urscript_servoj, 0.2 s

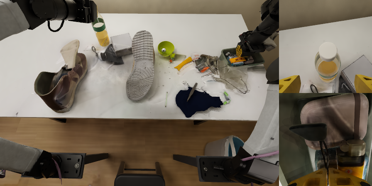R joints -17 150 142 -83 0 67, 473 -452 38, -2 1 -100, -99 -11 2, 1. L joints -11 102 85 -19 -1 -1, 509 209 221, 79 -15 -59, -18 -98 1, 58. Camera 57 2 542, 39 1 -92, 2 -100 -1
servoj([-0.2950, 2.6169, 2.4750, -1.4520, 0.0027, 1.1652]) # right
rq_move(252) # right
servoj([-0.1993, 1.7804, 1.4799, -0.3325, -0.0139, -0.0166]) # left
rq_move(99) # left

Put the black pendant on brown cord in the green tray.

servoj([-0.2920, 2.6101, 2.4664, -1.4452, -0.0033, 1.1598]) # right
rq_move(255) # right
rq_move(98) # left
